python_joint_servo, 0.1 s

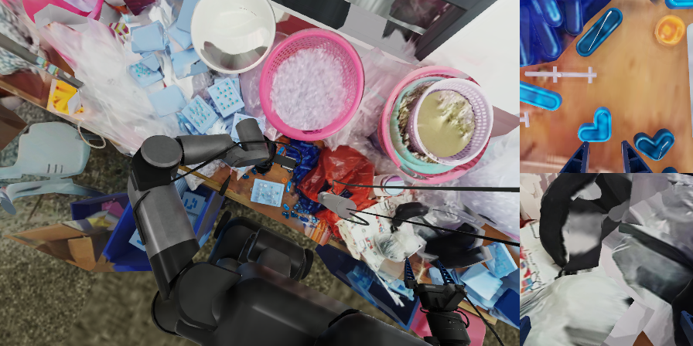R joints 25 -16 -49 -107 95 -73 17, 236 -427 153, 76 27 -60, 35 -94 2, 101. L joints -56 61 -79 -94 -99 -47 -53, 340 203 56, 3 -25 -97, -99 -15 1, 21. Camera 228 191 993, 6 3 -100, 43 -90 0
right.servo_j([0.436, -0.272, -0.850, -1.862, 1.658, -1.268, 0.291])
right.gripper.move(0.101)
left.servo_j([-0.977, 1.069, -1.380, -1.640, -1.735, -0.818, -0.922])
left.gripper.move(0.021)

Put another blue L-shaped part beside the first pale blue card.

left.servo_j([-0.975, 1.056, -1.383, -1.628, -1.742, -0.814, -0.926])
